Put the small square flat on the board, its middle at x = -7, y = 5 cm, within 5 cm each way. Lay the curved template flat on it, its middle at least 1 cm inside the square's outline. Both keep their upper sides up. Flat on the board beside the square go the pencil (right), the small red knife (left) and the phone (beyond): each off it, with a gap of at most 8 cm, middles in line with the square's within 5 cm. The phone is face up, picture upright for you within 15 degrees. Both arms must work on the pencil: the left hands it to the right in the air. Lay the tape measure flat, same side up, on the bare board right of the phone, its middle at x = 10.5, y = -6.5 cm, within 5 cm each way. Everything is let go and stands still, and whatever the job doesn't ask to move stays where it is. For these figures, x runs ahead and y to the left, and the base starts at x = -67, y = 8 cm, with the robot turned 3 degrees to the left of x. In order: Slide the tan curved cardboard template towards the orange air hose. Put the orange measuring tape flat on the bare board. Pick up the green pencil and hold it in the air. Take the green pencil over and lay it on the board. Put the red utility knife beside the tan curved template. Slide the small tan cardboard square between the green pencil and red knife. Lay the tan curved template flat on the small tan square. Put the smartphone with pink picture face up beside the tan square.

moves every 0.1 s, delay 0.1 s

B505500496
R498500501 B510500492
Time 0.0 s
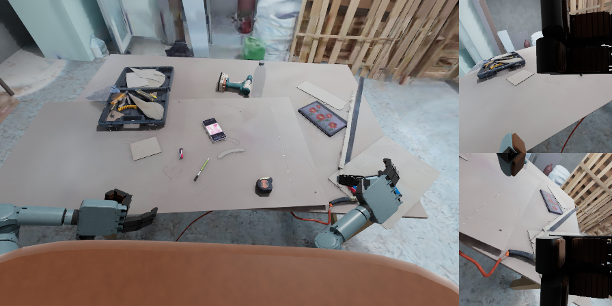C552 R614656348480574564403492478145e603622252 L413674329473549583596508527147e392627250 E500552

R498500501 B515500489
R498500501 B518500487
R498500501 B518499486
R498500501 B518499485
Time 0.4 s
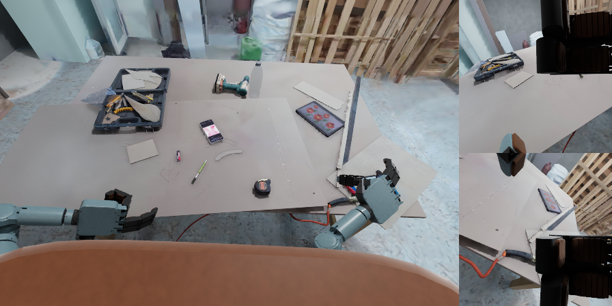C552 R615656348480574564403492478145e604622252 L414674329472549583596508527147e393627249 E500552

B518499485
B518499485
B519499485
B519499485
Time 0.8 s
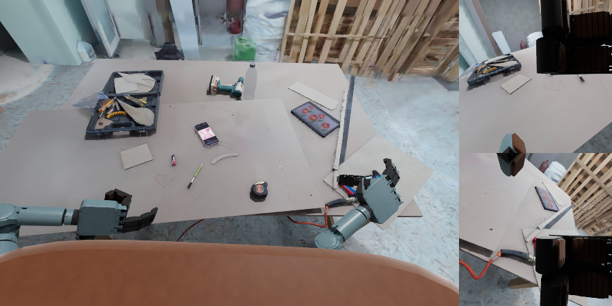C552 R614656349480574565403492479145e602622253 L413674331473549583596508526147e391627252 E500552

B519499485
B519499485
B519499485
B518498485
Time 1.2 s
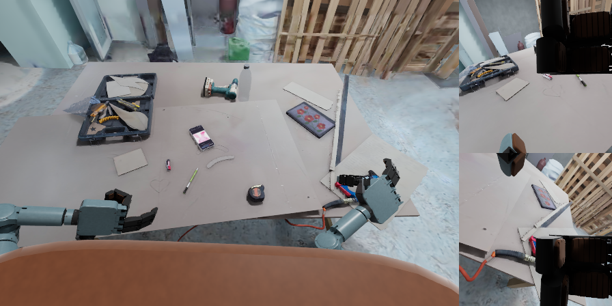C552 R614658349480574565403492479145e602624253 L413676331473549583596508526147e390628252 E500552

B518498485
B518498485
B519499485
B519499485
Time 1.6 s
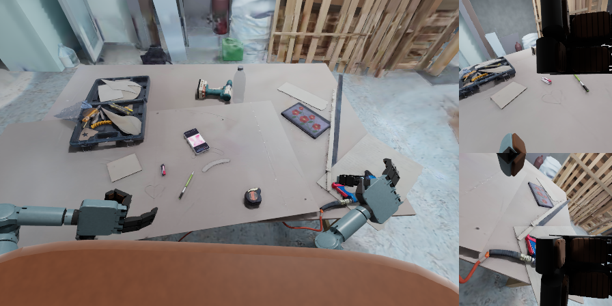C552 R615661350480574565403492479145e603627253 L414679331473549583596508526147e392632252 E500552

B519499485
B519499486
B519499486
B519499485
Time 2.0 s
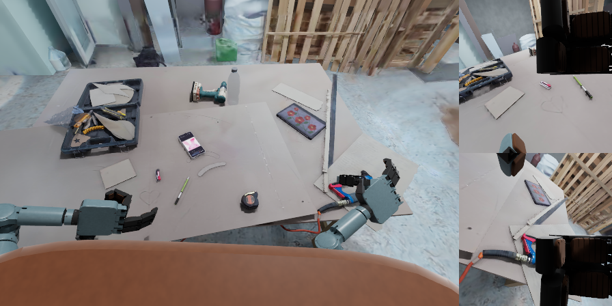C553 R616657342481574565402492479145e604623246 L415675325473549583596508526147e393628246 E500552

B518499485
B518498485
B518498485
B519498485
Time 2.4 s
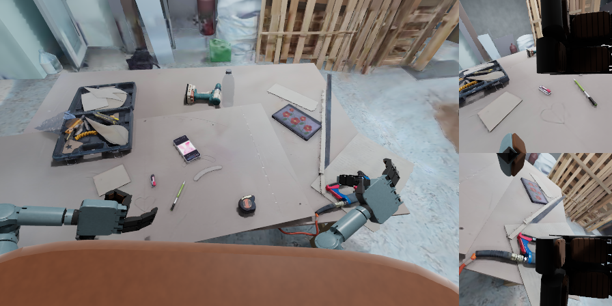C553 R617659343480574564403492478145e605625247 L416677324473549583596508527147e394630245 E500552

B519499485
B519499485
B519499485
B519499485
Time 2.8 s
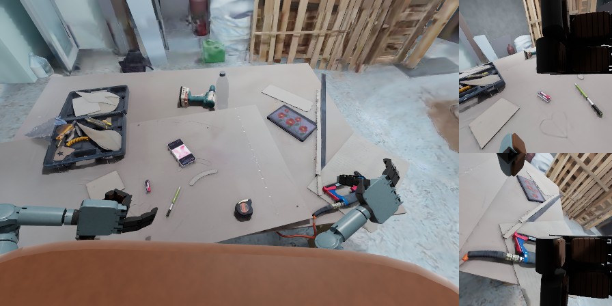C552 R611656346480574564403492478145e600622250 L410674326472549583596508527147e389627247 E500552

B519499486
B519499486
B518499485
B518499485
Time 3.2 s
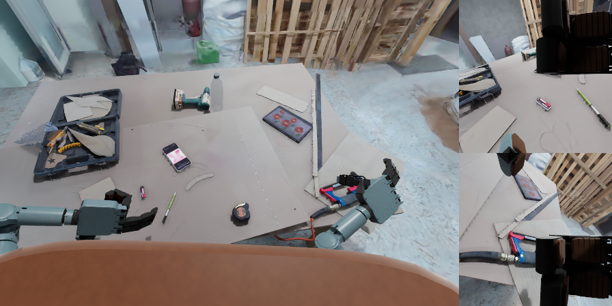C552 R615659347480574564403492478145e603624250 L414677327473549583596508527147e392629248 E500552

B518499485
B519499485
B519498485
B519498485
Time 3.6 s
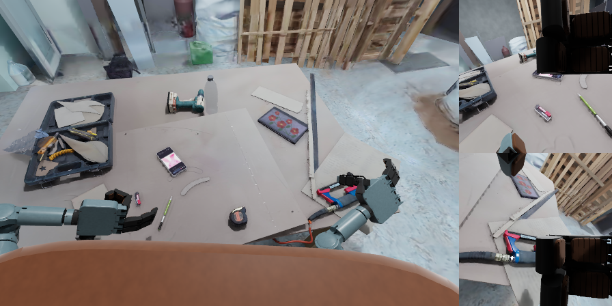C552 R616658346480574564403492478145e605624250 L415676327473549583596508527147e393629247 E500552

B519498485
B519499485
B519499486
B519499486
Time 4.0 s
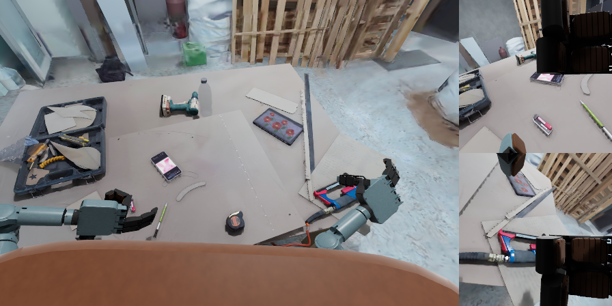C552 R614658347479574564403492477145e604624250 L413676326472549583596508528147e392629246 E500552

B519499485
B518499485
B518499485
B518499485
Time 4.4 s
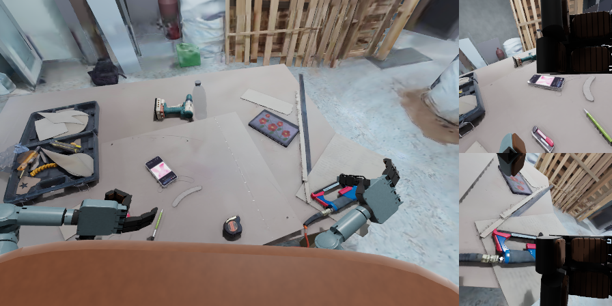C552 R618656349480574564403492478145e606622252 L417674329472549583596508527147e395627250 E500552

B519499485
B519499485
B519499485
B519499485
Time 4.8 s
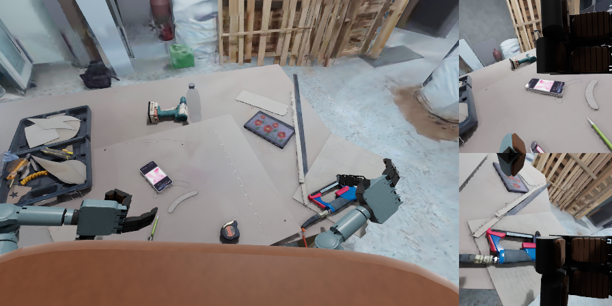C552 R616659346480574564403492479145e604624250 L415677327473549583596508526147e393629248 E500552

B519499485
B519499486
B519499486
B519499485
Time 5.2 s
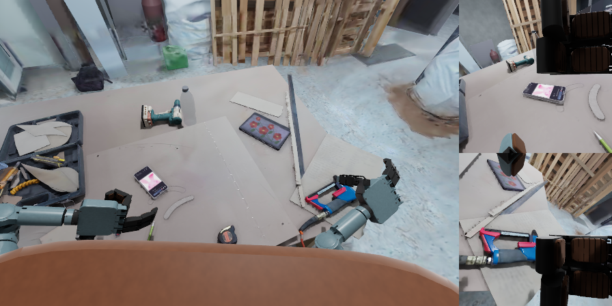C554 R616660344479574564403492477145e605626248 L415678323472549583596508528147e394631244 E500552

B519499485
B519499485
B519499485
B519499485
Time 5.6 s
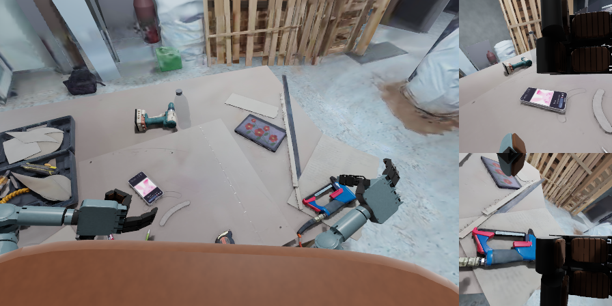C552 R615658346480574565403492479145e603624250 L414676328473549583596508526147e392628249 E500552

B519499485
B519499485
B518499485
B513499489
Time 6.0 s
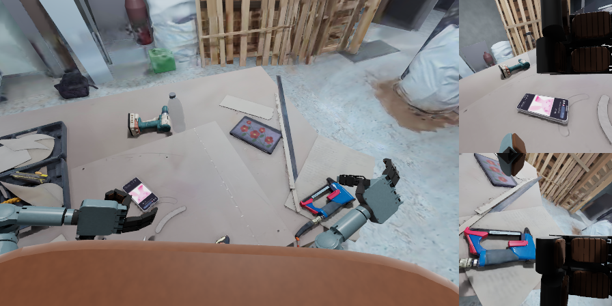C553 R617660345480574564403492478145e605626249 L416678326473549583596508527147e394630246 E500552

B509499494
hold
hold
hold
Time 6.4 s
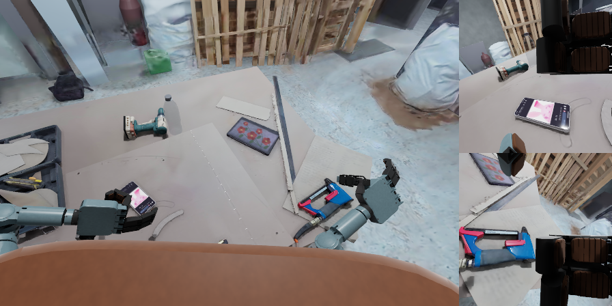C552 R615658347479574564403492477145e604624251 L414676326472549583596508528147e393629248 E500552

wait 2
L505503502495502498484
L509506504490504497484
L510505507491504497500
L510505507491504497487
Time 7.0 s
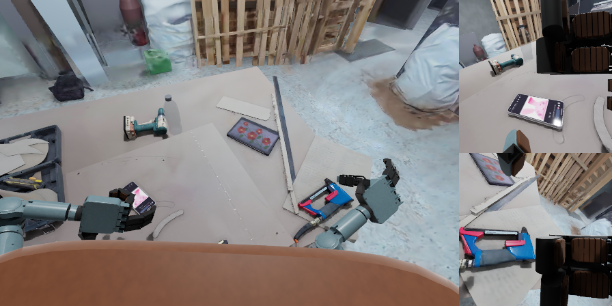C552 R618658347479574564403492477145e607623251 L420678326477559577597508523128e395626253 E500552

L510506506490504497487
L510506506490504496500
L510506506490504496487
L510505507490504497487
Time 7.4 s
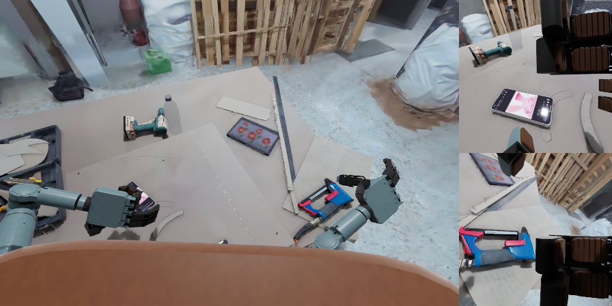C552 R618658347479574564403492477145e607623251 L425681328485572568599506516106e394621266 E500552

L510505507491504497500
L510504507491504496486
L509503506491504497486
L507502506492503497500
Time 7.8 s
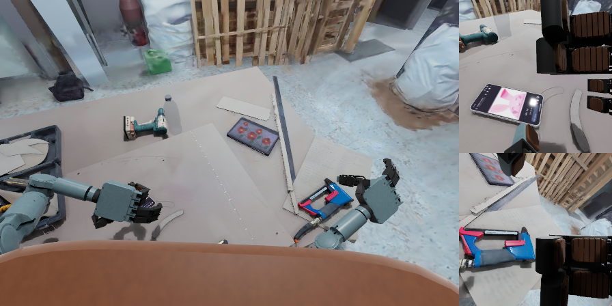C552 R618658347479574564403492477145e608625250 L429684329492582557600503509085e392613281 E500552

L506502505493502498500
R500503500 L506505506494502498487
L506506504495502498487
L506505504495502498500e501516510
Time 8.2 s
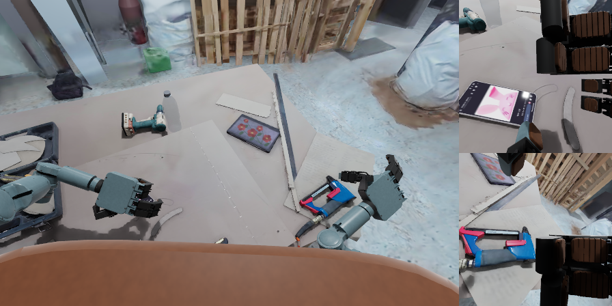C552 R614654347479574564403492477145e607626250 L428679332497587549600501504071e387604294 E500552

R500495499 L505506504496502498500
R500493499 L505506504496502498500
R501492499 L504505503496502498500
R501491499 L503505502
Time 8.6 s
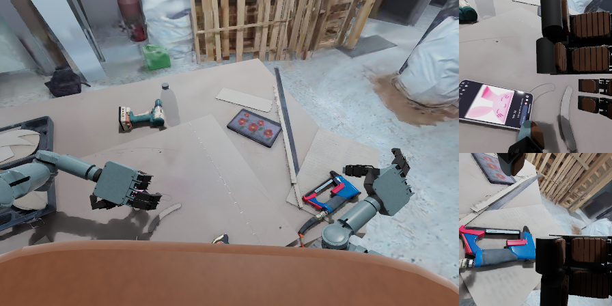C552 R614644346479574564403492478145e610624249 L431669333501591542600499501071e388598298 E500552

R501491499 L502505502498501499487
R500489499 L503503502497501499487
R500492499 L503505503498501499500
R501493499 L502504502498501499500
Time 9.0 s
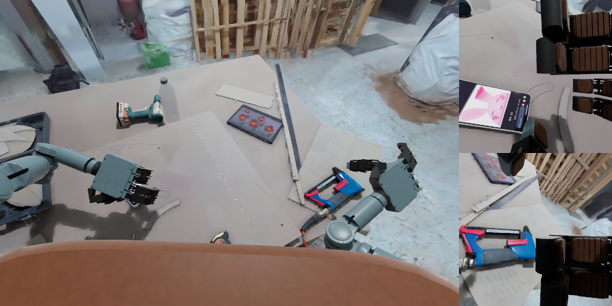C553 R615638345480574564403492479145e612623247 L432664335503592539600498499057e388595301 E500552

R500494500 L502504501498501499500
R501494500 L502503501
R501493499 L503502502498501499500
R500494499e505516503 L502502502497501499500
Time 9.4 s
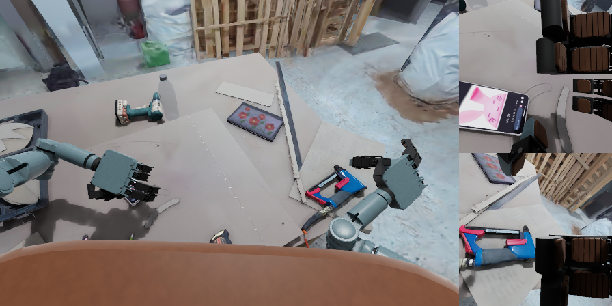C552 R612630349479574563403492476145e612621252 L431659334503593536600497500057e387592301 E500552

L502504502
L502504501499501499500
R500496500 L502502501498501499500
R500497500 L502504502498501500500
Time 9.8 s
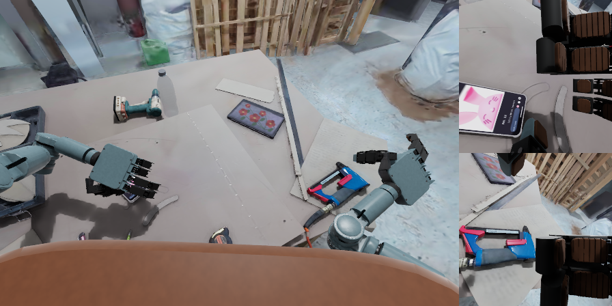C552 R611627345479574564403492477145e612621249 L431655332505594534600496498057e386590299 E500552

R500495499 L502503501
R500497500 L502504502499501499500
R500496500 L502502501
L501504501
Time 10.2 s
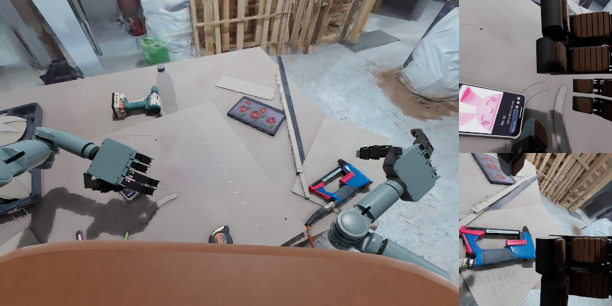C552 R615622346479574564403492478145e615620250 L435651335506595531600495496057e390588304 E500552

R500496500
R500496500
R500497500
hold
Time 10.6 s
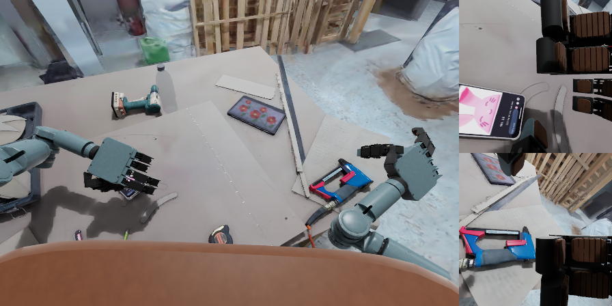C552 R615620346480574564403492478145e615620251 L435650335506595531600495496057e390587304 E500552

hold
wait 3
L501501501e500501500
L503501503501498498500e498500500
L506501505502496496500e496499500
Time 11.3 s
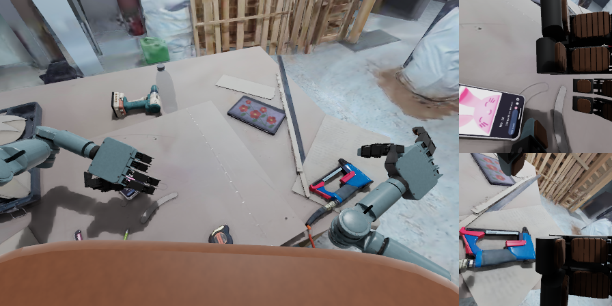C552 R615619346480574564403492478145e615620251 L436650336507595532600494497057e389587304 E500552

L509500507502495494500e495498500
L511499509502493493500e494498500
L513498512502491492500e492495501
L512498511502490492500e493494501
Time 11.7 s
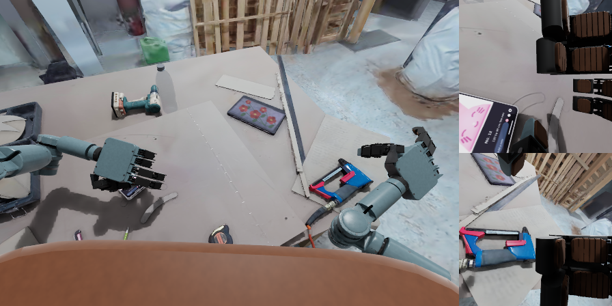C552 R615619346480574564403492478145e615620251 L441649340513592536598483507057e387585304 E500552

L511498514502487493500e492492501
L511499513500486493500e490490501
L510498513500485493500e488492500
L507499512499484494500e488491500
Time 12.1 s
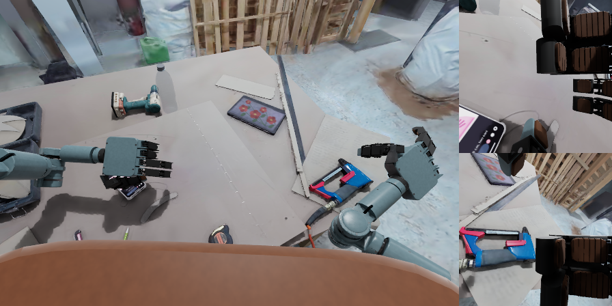C552 R615619346480574564403492478145e615620251 L447648346515590542592472527058e382581304 E500552

L506501509497484496500e488491500
L504504506496484497500e487491499
L503505501494485498500e488492499
L502506497493486500500e488490499
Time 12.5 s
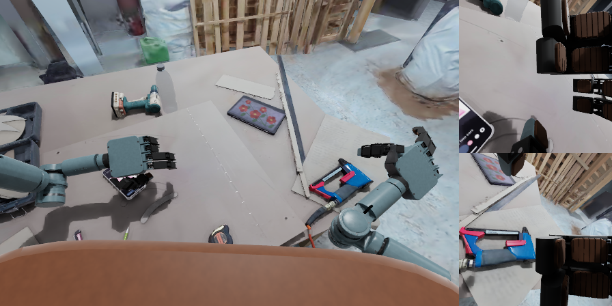C552 R615619346480574564403492478145e615620251 L448649349509591539581471551058e377577304 E500552

L502506493492487500500e488490498
L502508487491489501500e489492498
L502507485491491502500e489491498
L504506480490493502500e490492498
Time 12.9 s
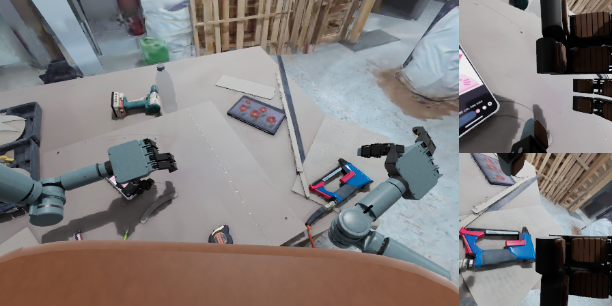C552 R615619346480574564403492478145e615620251 L448652345500595530572479566058e373574304 E500552

L504504479491494502500e491492498
L505503479492496502500e492494498
L505502481492498502500e493495498
L505501483494499502500e495496498
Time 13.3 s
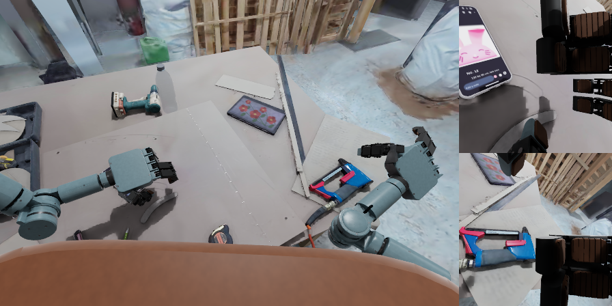C552 R615619346480574564403492478145e615620251 L450654335493599515567493574058e369570303 E500552

L503500488496499501500e496498499
L502499493e498499499
L502500498e500501500
hold
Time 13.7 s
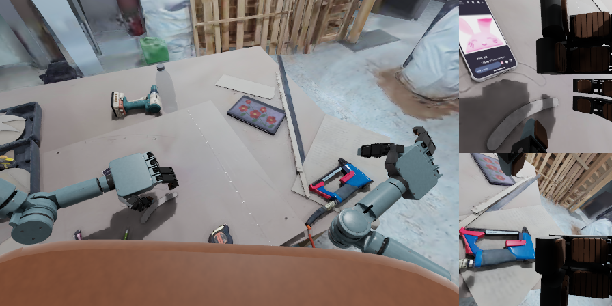C552 R615619346480574564403492478145e615620251 L450654332492599512566497575058e367569302 E500552

hold
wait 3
L492508502500498500500e498506498
L475524505500496500500e496517493
L463534503500496500500e494524490
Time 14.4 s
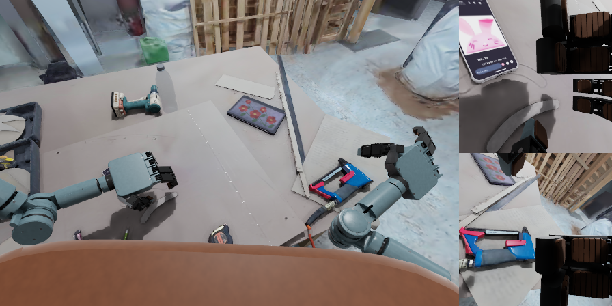C552 R615619346480574564403492478145e615620251 L446658333492599512564496577058e367571301 E500552

L469529499500497501500e495519491
L487513498e498509496
L498503500
L500501500
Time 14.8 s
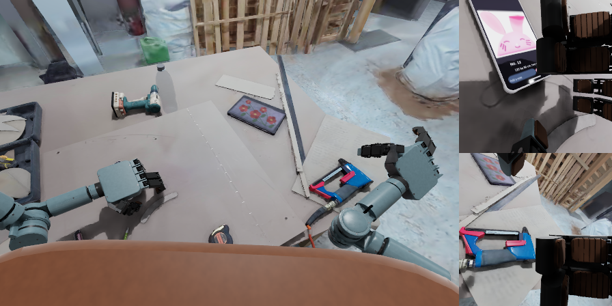C552 R615619346480574564403492478145e615620251 L437665333491599511562497578058e365576299 E500552

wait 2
L500502500
L500503500
L500503500
L500503500
L500503500
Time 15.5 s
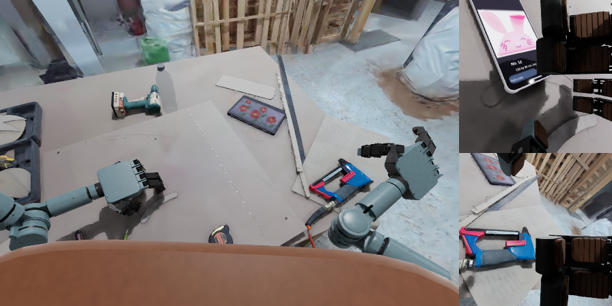C552 R615619346480574564403492478145e615620251 L437666333491599511562497578058e365577299 E500552

L501503500
L500503500
L500503500
L500503500
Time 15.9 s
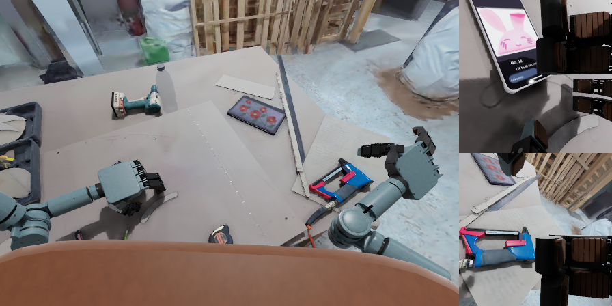C552 R615619346480574564403492478145e615620251 L437666333491599511562497578058e366577299 E500552

L500503500
L500503500
L500503500
L500503500
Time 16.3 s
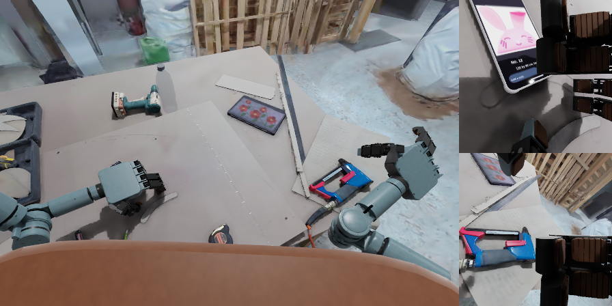C552 R615619346480574564403492478145e615620251 L437667333491599511562497578058e366578299 E500552

L501503499
L501503500
L500503500
L500503500
